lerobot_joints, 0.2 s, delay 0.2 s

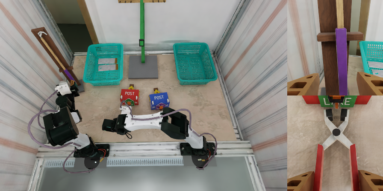R joints 81 124 94 -54 34 80, 169 102 48, 57 -3 -82, -4 -100 1, 48. L joints 27 84 17 71 13 -1, 357 449 183, 97 25 4, 25 -97 0, 42. Camera -172 -3 950, 49 0 -87, -1 -100 -1
{"right_j1.pos": 80.8, "right_j2.pos": 124.2, "right_j3.pos": 93.8, "right_j4.pos": -54.4, "right_j5.pos": 34.3, "right_j6.pos": 80.4, "right_grip.pos": 52, "left_j1.pos": 27.1, "left_j2.pos": 83.9, "left_j3.pos": 16.7, "left_j4.pos": 70.5, "left_j5.pos": 12.8, "left_j6.pos": -1.1, "left_grip.pos": 45}

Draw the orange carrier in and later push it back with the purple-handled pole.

{"right_j1.pos": 80.1, "right_j2.pos": 124.3, "right_j3.pos": 93.4, "right_j4.pos": -53.3, "right_j5.pos": 34.3, "right_j6.pos": 79.3, "right_grip.pos": 51, "left_j1.pos": 25.3, "left_j2.pos": 87.0, "left_j3.pos": 20.4, "left_j4.pos": 70.1, "left_j5.pos": 11.0, "left_j6.pos": -0.9, "left_grip.pos": 46}
